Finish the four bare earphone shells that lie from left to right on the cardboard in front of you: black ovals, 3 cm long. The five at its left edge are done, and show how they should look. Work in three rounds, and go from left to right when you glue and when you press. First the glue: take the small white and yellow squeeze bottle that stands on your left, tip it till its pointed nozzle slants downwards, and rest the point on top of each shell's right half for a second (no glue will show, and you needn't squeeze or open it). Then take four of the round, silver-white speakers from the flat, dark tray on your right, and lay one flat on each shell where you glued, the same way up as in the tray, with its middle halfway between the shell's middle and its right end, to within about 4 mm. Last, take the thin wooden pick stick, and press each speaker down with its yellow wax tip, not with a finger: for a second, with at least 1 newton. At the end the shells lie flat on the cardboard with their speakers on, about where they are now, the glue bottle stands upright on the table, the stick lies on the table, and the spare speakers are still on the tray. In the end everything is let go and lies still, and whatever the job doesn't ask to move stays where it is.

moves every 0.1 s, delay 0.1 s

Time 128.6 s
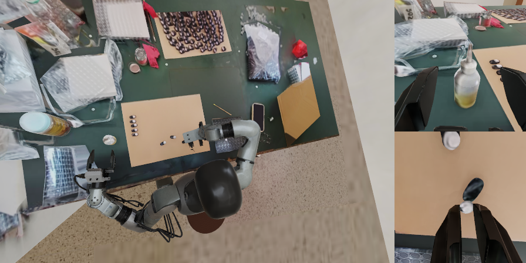C572 R565706268502600498475503597011e596635270 L463682251503514599600498497061e500678179

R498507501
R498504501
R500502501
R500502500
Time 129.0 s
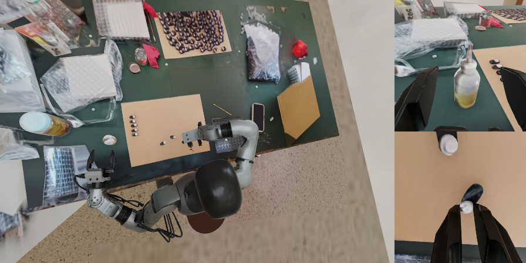C572 R565708269501600498475502597011e596636270 L463682251503514599600498497061e500678179

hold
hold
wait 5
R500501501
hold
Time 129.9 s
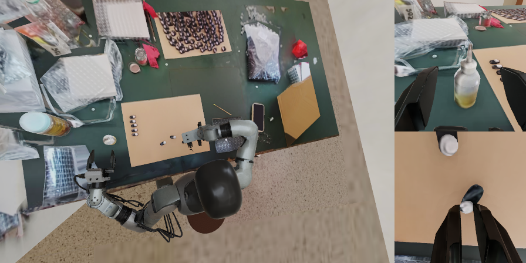C572 R565708269501600499474502597011e596637270 L463682251503514599600498497061e500678179

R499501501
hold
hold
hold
